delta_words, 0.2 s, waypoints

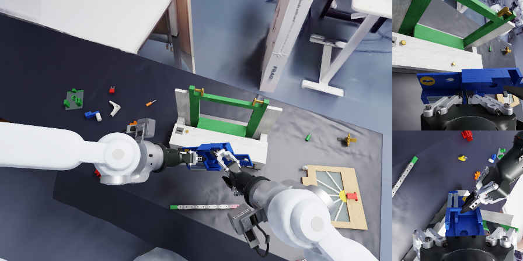R 59 650 214, -40 72 57, -41 -70 59, 90. L 23 695 246, 65 72 23, 76 -62 -21, 6. Camera 898, 0 90 44, 100 0 0

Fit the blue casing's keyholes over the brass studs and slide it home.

R right 0 L right 4 up 2 near 3 tipright 1 close 6
